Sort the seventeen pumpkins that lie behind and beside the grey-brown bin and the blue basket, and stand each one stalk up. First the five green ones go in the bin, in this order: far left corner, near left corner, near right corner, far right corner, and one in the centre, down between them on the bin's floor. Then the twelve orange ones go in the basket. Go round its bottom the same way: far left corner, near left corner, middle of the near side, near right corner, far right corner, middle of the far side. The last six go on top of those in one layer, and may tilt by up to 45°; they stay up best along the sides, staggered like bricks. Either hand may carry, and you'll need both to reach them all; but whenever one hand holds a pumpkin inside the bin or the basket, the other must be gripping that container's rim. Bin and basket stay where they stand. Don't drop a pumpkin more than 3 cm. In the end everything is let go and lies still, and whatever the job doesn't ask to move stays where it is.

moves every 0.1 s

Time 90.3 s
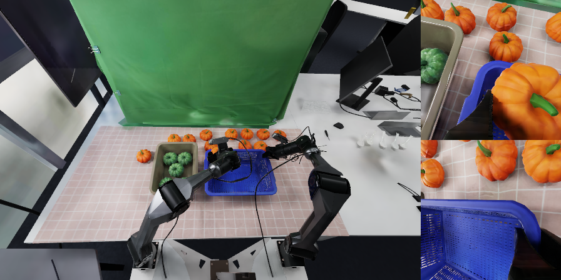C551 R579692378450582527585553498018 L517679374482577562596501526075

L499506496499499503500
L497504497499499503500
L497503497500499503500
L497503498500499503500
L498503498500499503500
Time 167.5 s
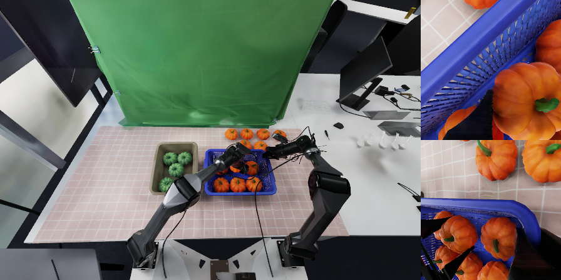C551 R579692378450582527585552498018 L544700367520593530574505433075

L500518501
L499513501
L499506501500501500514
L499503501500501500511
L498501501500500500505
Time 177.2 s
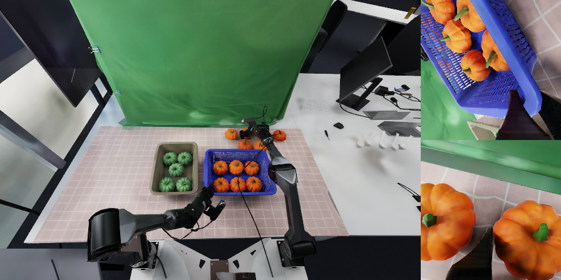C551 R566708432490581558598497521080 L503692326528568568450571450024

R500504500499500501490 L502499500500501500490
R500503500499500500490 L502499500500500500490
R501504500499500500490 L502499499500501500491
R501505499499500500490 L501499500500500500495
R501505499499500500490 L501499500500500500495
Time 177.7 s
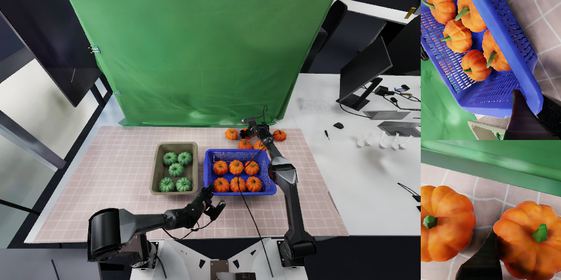C551 R566708432490580559598497521073 L504692326528568568450571450019

R500505499499500500495 L501499500500500500495
R500504499499500500495 L501499500500500500505
R501497498499499500495
R501489496500499500505
R499477491500497499500
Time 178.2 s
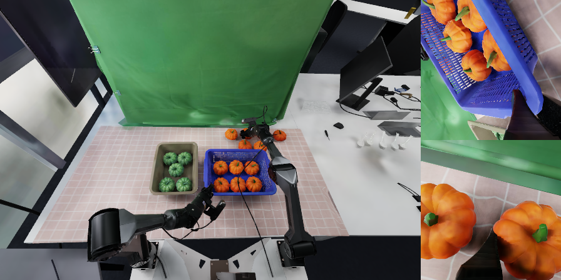C551 R566706431490581558598497522073 L504692326528568568450571450019

R497466486501495499500 L501498500
R496471488501495500500 L501498500
R491474483500494499500 L501498500
R484477477499493500500 L501498500
R480476472498492499500 L501498500
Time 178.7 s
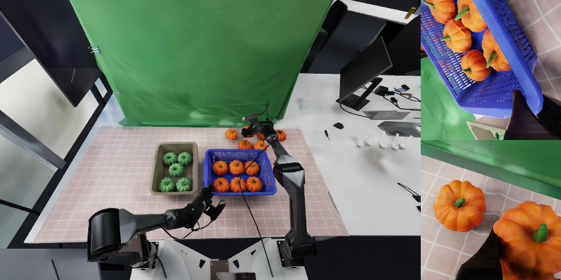C551 R564694424488581558596494529073 L504692326528568568451571449019

R484481481499494500500 L501498501
R481483480500494500500 L501498501
R477487474499493500500
R474487469498492500500
R479488478499493500500
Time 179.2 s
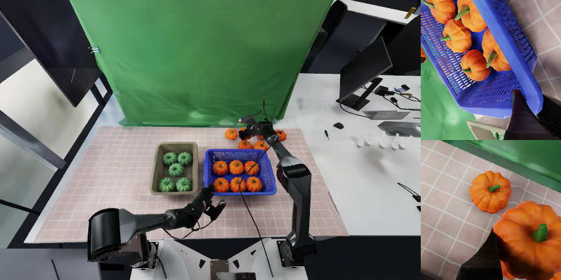C551 R556687414484582555592493538073 L504692326528568568451571449019

R478489477500493501500
R476490473500493500500
R474490469499492500500
R479491477500494500500
R479492476500493500500
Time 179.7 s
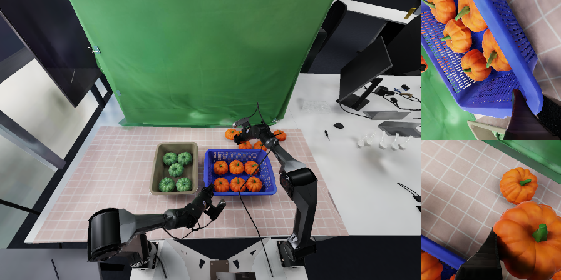C551 R546682403479582553588492547073 L504692326528568568451571449019

R478493472500493501500
R475493468500492500500
R479494476501494501500
R479495475501494501500
R478498471500493500500
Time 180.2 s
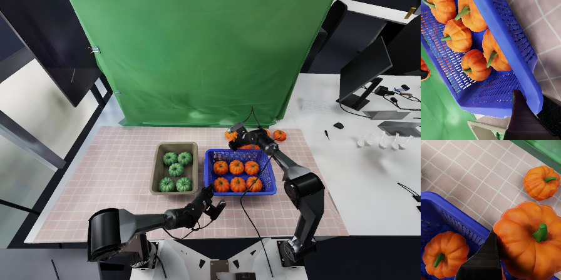C551 R538680391474582551583491555073 L504692326528568568451571449019

R475498466500492500500
R481499475500493500500
R480500474501493501500
R479502471501493501500
R476502466501492500500
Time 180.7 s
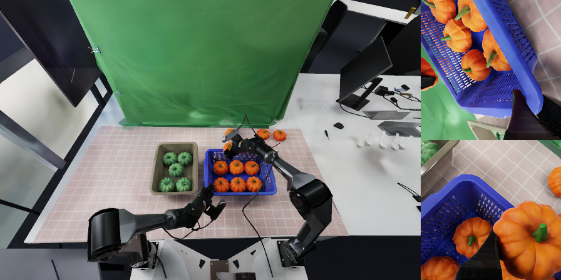C551 R530680378469582549577491564073 L504692326528568568451571449019

R480502474500494500500
R481502475500494501500
R483503475501494501500
R483504475501494500500
R484503478501495500500
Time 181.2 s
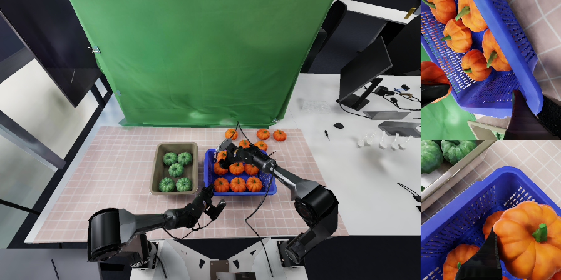C551 R522681366464581546570490571073 L504692326528568568451571449019

R488503484500496500500
R491503487500497500500
R493503490500498500500
R494503491501498501500
R495503493501498501500
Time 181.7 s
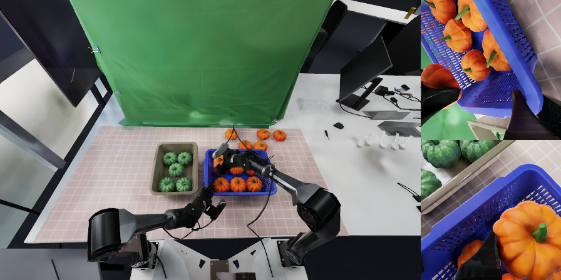C551 R518682361462581545566490574073 L504692326528568568451571449019

R495503493
R495503493500498500500
R494503493
R495502495
R497501498
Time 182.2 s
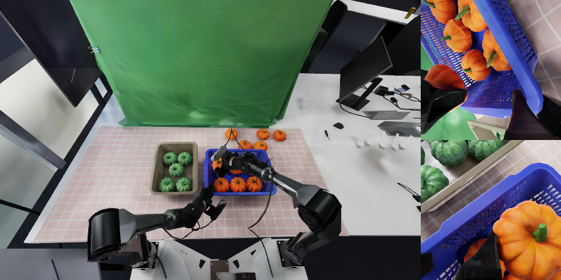C551 R516682358461581544564490576073 L504692327528568568451571449019

hold
hold
hold
R497502496500498501500
R494503492500496502500
R492510488500494502500
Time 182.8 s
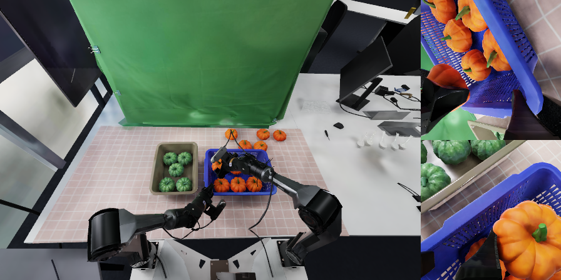C551 R516683357460580544563489577073 L504692327528568568451571449019

R490516486500493502500
R492522490501495500500
R496526496
R498526501
R500527502500500499500
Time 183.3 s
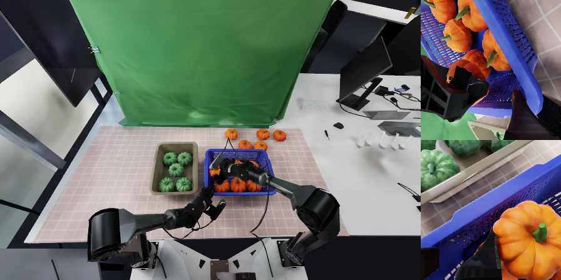C551 R514690353457579543558488581073 L504692327528568568451571449019

R500522502
R500517501
R500512501499501500514
R500508500499501500510
R500507500499500499505
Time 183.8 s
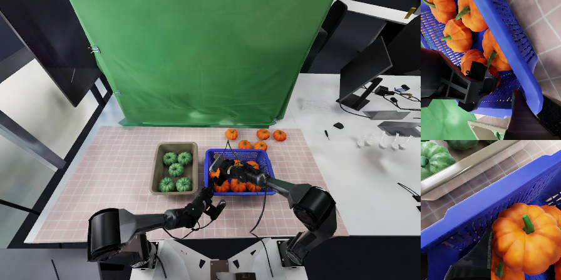C551 R514694354457579544558487580083 L504692327528568568451571449019

R500507499
R500507499
R500507499
R500498498497501500500
R499490497497502501500
R504476499496505502500
R509463501496507502500
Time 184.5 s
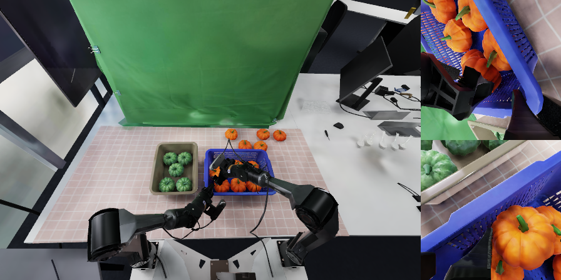C551 R514690354457579544561490579083 L504692327528568568451571449019

R520466510496509501508
R530475518495511500508
R533485520495511499500
R535492522495511498508
R536496523496511499507
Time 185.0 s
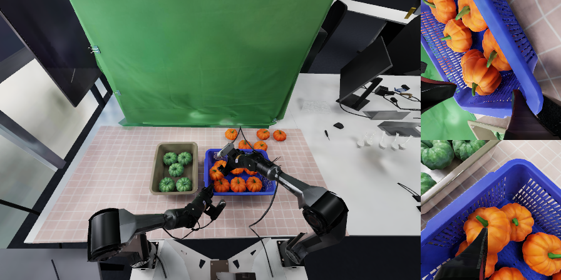C551 R523680360462580547570493571094 L504692327528568568451571449019

R538498525496511499500
R529500519496508499500
R528502519496507499500
R530505520496507499500
R535507524495509499500
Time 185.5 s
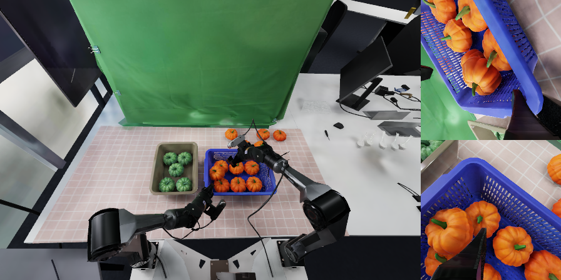C551 R536678370469580551579493561097 L504692327528568568451571449019

R528507518496507499500
R528506518496507499500
R530506520496507500500
R535506524495508500500
R527507518496506500500
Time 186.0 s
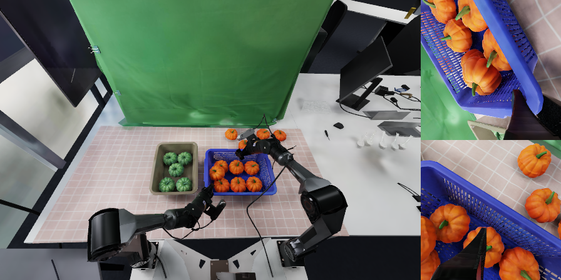C551 R550678381476581553586493551097 L504692327528568568451571449019

R527507517496506500500
R530507519496507500500
R535507523496509500500
R528508517496507501500
R528509516496507501500
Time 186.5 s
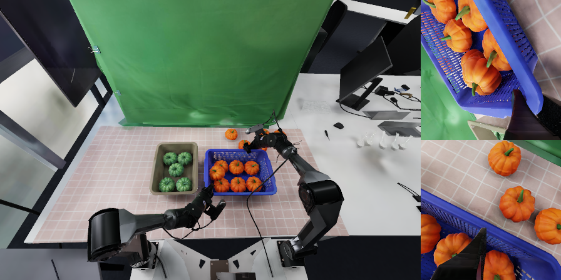C551 R562679389482582554591493542097 L504692327528568568451571449019

R531509518496507501500
R536509522497508501500
R528509516497506501500
R528510516497506501500
R530510518497506501500
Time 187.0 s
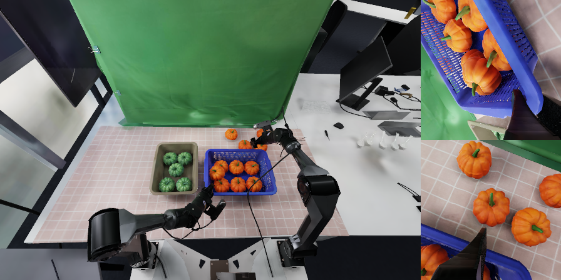C551 R574681398487582555594493532097 L504692327528568568451571449019

R536511521497508502500
R528510515497506502500
R529510515497506502500
R531511517498507502500
R536512520498508502500
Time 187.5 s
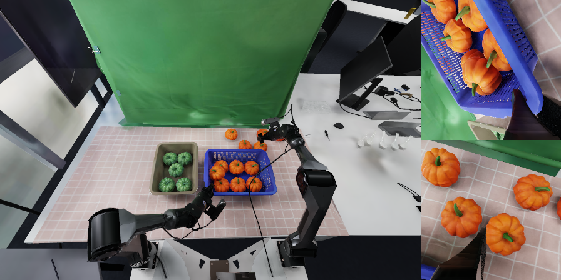C551 R585683406492582557597493524097 L504692327528568568451571449019

R528511514498506502500
R528512514498506503500
R531513516498507503500
R536513519499509503500
R529512513498507503500
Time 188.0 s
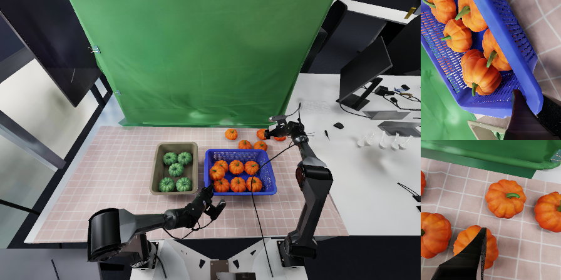C551 R600686415497581559599494514097 L504692327528568568451571449019

R528514513498507503500
R527516513498507503500
R527516513499507503500
R525516511498507502500
R519514507498505502500
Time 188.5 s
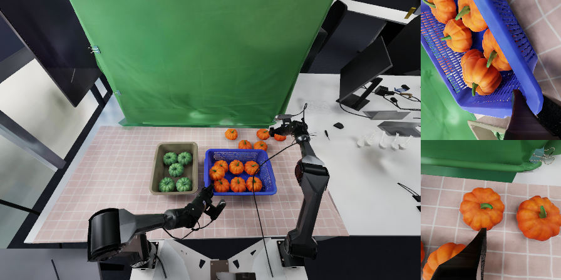C551 R609690421500580560600496505097 L504692327528568568451571449019

R515513505498504502500
R513512504498503502500
R513512503498503502500
R511512502498503501500
R510511501498503501500
